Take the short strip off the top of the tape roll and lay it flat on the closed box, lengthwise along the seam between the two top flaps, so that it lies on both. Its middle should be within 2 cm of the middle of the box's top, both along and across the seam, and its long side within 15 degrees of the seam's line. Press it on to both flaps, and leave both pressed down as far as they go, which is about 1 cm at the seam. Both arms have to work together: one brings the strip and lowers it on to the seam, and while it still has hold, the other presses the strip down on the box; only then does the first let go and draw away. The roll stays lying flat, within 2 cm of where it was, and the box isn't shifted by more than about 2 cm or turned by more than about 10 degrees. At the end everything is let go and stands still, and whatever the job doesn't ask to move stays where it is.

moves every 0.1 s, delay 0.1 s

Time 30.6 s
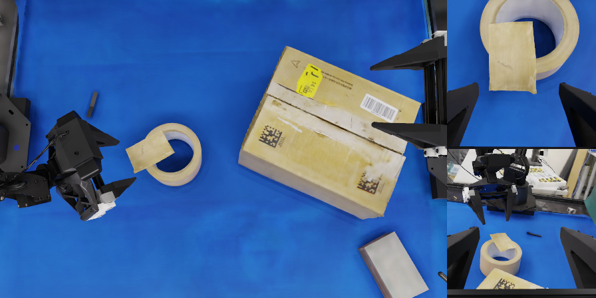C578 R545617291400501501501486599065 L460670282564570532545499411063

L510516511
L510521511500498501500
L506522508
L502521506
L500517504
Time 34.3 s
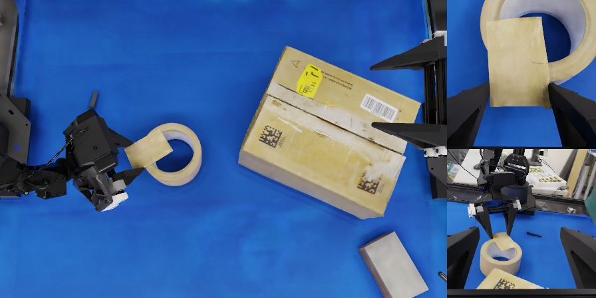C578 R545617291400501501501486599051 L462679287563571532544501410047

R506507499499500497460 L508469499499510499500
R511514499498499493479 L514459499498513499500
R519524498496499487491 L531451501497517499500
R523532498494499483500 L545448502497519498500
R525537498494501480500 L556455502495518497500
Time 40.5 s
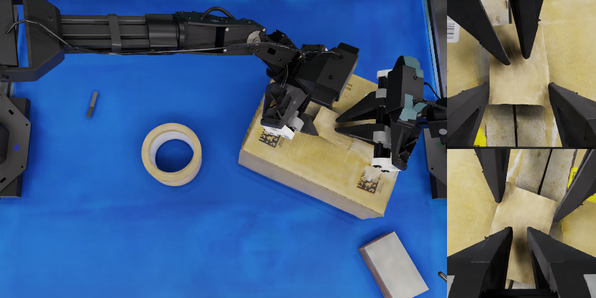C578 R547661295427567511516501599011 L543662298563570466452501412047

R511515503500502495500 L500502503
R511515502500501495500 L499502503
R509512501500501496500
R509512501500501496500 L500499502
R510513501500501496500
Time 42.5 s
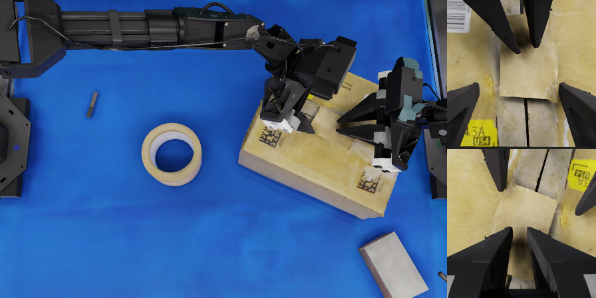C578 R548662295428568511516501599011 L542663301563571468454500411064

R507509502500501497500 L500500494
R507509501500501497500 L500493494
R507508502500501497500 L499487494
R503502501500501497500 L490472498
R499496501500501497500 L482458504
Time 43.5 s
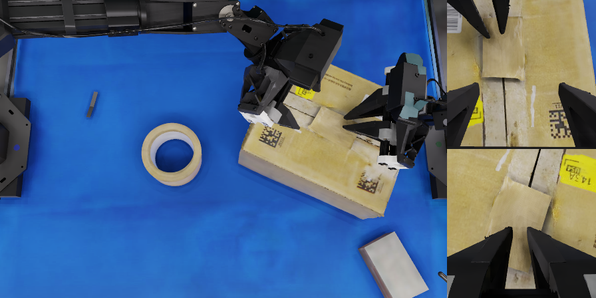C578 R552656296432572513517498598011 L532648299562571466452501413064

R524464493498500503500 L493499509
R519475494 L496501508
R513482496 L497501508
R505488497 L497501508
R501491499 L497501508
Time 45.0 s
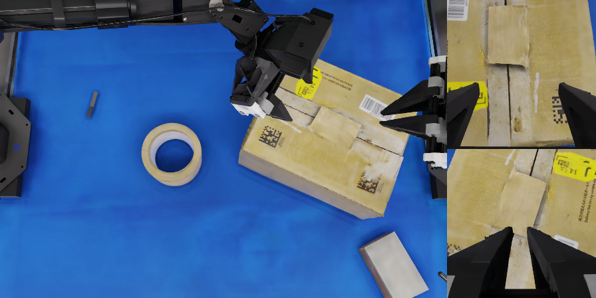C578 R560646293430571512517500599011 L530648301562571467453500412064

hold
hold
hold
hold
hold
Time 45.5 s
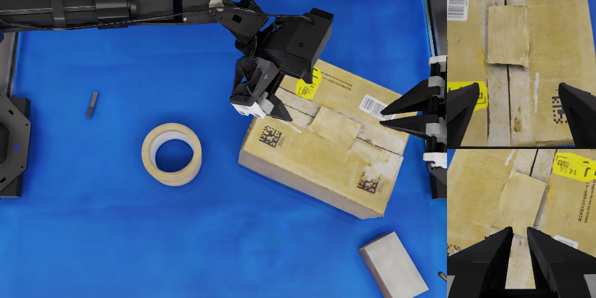C578 R560646293430570512517500598011 L530648301562571467453500412064

hold
hold
hold
hold
hold
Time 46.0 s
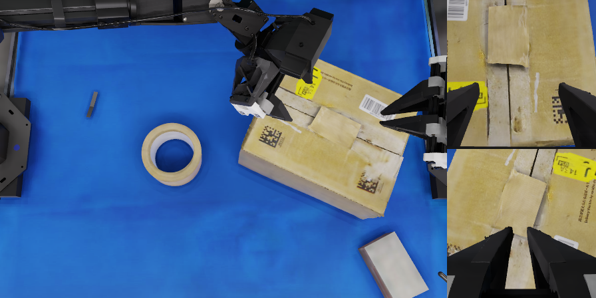C578 R560646293430570512517500599011 L530648301562571467453500412064

done
